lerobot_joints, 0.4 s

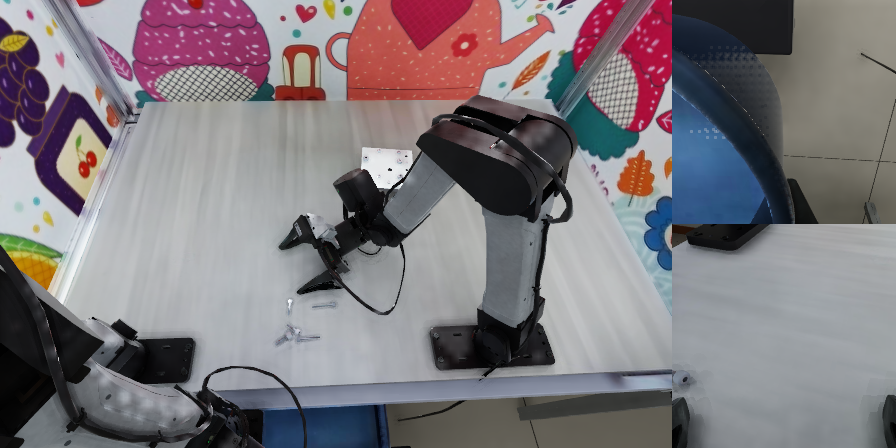R joints 41 115 36 30 -62 -45, 158 35 12, -34 87 -35, 93 37 0, 97. L joints -124 102 26 -9 -3 55, -110 124 -91, 0 -9 -100, -1 100 -9, 3. Camera -123 -12 609, 53 -5 -85, -5 -100 3
{"right_j1.pos": 41.2, "right_j2.pos": 115.0, "right_j3.pos": 36.0, "right_j4.pos": 30.2, "right_j5.pos": -61.6, "right_j6.pos": -45.0, "right_grip.pos": 99, "left_j1.pos": -124.1, "left_j2.pos": 102.2, "left_j3.pos": 25.5, "left_j4.pos": -9.4, "left_j5.pos": -2.8, "left_j6.pos": 55.2, "left_grip.pos": 3}

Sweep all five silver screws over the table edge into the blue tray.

{"right_j1.pos": 41.5, "right_j2.pos": 115.8, "right_j3.pos": 36.2, "right_j4.pos": 29.8, "right_j5.pos": -60.4, "right_j6.pos": -44.4, "right_grip.pos": 100, "left_j1.pos": -124.1, "left_j2.pos": 102.2, "left_j3.pos": 24.7, "left_j4.pos": -9.1, "left_j5.pos": -2.8, "left_j6.pos": 55.8, "left_grip.pos": 0}
